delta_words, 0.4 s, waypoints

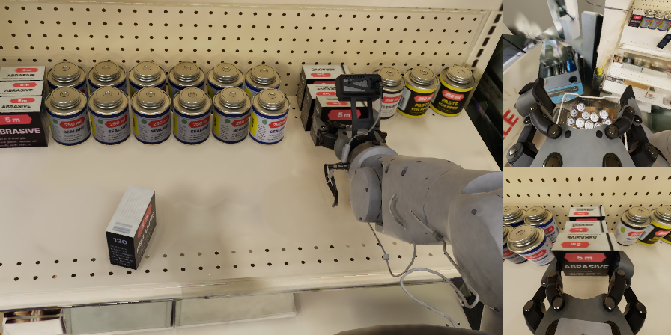R 219 639 751, -13 27 95, 99 0 14, 90. L -359 525 -109, -46 27 85, 88 0 48, 121. Camera 706, 7 72 69, 100 -9 0

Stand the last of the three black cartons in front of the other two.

R left 1 down 17 away 15 tipaway 4 tipleft 1 close 41
